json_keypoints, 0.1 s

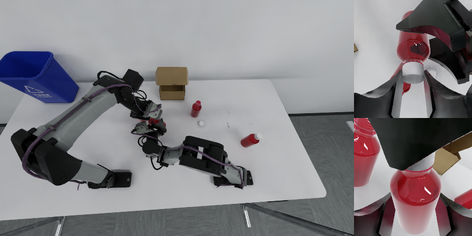R 287 91 102, 100 7 1, 5 -87 49, 56. L 284 130 171, -4 -47 -88, -94 32 -13, 30. Camera -1 1 728, 44 -3 -90, -1 -100 3
{"right": {"points": [166.9, 82.9, 100.6, 284.7, 123.9, 83.1, 288.7, 57.5, 120.1]}, "left": {"points": [288.2, 186.4, 276.9, 260.2, 138.0, 167.8, 307.5, 121.7, 174.5]}}

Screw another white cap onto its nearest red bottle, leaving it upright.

{"right": {"points": [166.1, 81.7, 96.0, 284.3, 119.3, 77.9, 287.6, 56.7, 114.2]}, "left": {"points": [284.4, 192.4, 292.3, 265.6, 140.3, 183.9, 303.1, 127.8, 190.9]}}
